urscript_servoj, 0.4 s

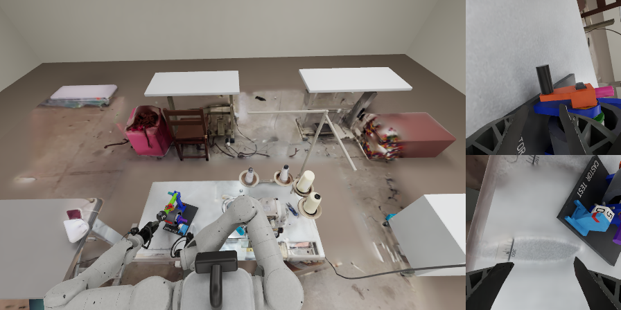R joints 6 -103 -30 -108 109 50 -50, 272 183 99, 46 24 -86, 85 17 50, 62. L joints -2 2 49 -97 -153 8 -13, 406 399 67, 74 -30 -60, 48 -38 79, 36. Camera -71 -56 1216, 66 -2 -75, -5 -100 -2
servoj([0.1091, -1.8019, -0.5259, -1.8904, 1.8983, 0.8658, -0.8729]) # right
rq_move(62) # right
servoj([-0.0304, 0.0297, 0.8638, -1.6852, -2.6701, 0.1359, -0.2298]) # left
rq_move(144) # left

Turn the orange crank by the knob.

rq_move(63) # right
servoj([-0.0330, -0.0447, 0.8499, -1.5729, -2.9161, 0.2371, -0.1868]) # left
rq_move(155) # left
